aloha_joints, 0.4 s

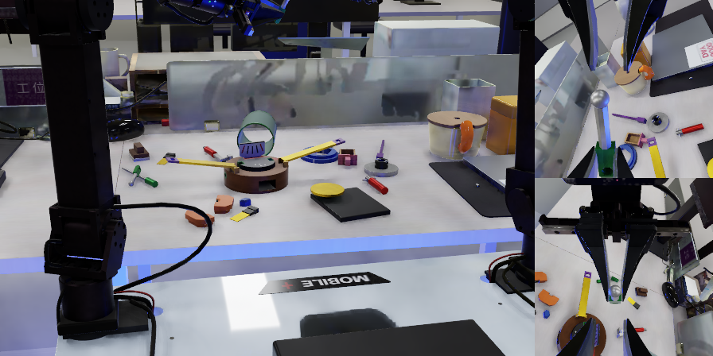R joints 15 94 110 -60 -56 -74, 338 -61 356, 13 90 -41, 87 9 49, 19. L joints -27 88 85 -18 45 49, 355 -1 317, 24 -93 -27, -88 -9 -47, 11. Camera -726 238 437, 92 -19 -35, -20 -98 1
[-0.464, 1.544, 1.484, -0.312, 0.793, 0.861, 0.13, 0.268, 1.647, 1.925, -1.052, -0.980, -1.300, 0.22]

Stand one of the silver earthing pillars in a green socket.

[-0.463, 1.544, 1.486, -0.309, 0.796, 0.868, 0.00, 0.268, 1.647, 1.925, -1.052, -0.980, -1.300, 0.21]
